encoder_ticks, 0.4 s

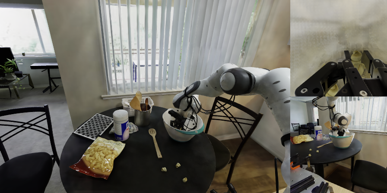R joints -5 51 6 -93 28 136 49, 650 69 35, -8 39 -92, 94 32 6, 27. Camera -89 521 736, 87 -26 -42, -28 -96 2
1991,2623,2113,992,2361,3591,2603,27

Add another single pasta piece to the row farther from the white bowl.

1986,2637,2116,998,2367,3602,2593,27
